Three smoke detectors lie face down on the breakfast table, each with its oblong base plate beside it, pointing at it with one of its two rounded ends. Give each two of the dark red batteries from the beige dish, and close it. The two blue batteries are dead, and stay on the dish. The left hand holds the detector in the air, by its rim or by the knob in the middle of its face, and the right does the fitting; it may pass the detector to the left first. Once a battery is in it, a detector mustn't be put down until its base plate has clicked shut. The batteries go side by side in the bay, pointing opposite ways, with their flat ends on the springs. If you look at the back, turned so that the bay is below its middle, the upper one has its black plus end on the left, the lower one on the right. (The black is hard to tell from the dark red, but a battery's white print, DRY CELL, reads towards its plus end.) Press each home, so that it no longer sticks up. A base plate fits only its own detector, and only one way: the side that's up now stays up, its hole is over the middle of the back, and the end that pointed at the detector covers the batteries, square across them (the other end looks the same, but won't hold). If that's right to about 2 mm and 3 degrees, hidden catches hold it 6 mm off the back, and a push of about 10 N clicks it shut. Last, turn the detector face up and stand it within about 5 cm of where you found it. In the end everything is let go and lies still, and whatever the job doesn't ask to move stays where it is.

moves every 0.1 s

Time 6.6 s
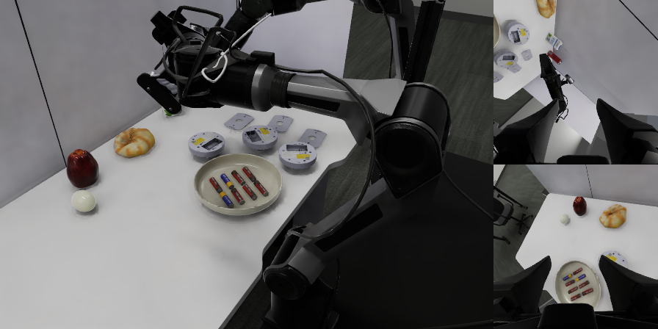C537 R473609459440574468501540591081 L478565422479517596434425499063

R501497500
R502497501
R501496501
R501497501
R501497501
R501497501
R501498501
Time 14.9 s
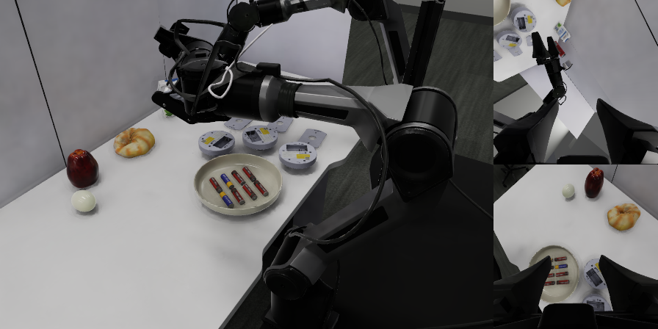C537 R476622460456584468465517592080 L482567421482514597420440494063

R508514518507492499500
R516527531512484497510
R522536539516477496510
R530540547518475493515
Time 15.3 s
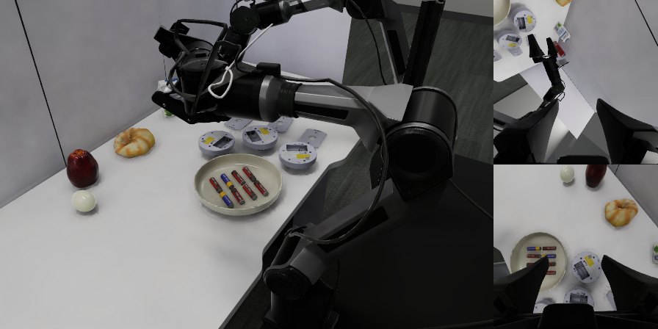C537 R480628470461588471451507587092 L482567421482514597420440494063

R535541551518476490511
R528545540515482489505
R520548528511486490500
R510544511506491492500
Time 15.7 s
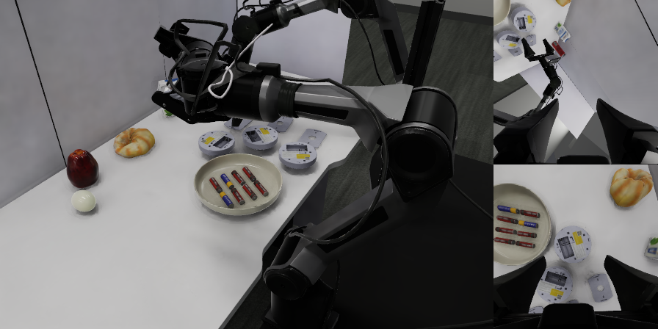C537 R487640483473594479436499577099 L482567421482514597420440494063

R503538501504494495500
R500525499502496497500
R500515500502498498500
R502510499501498498500
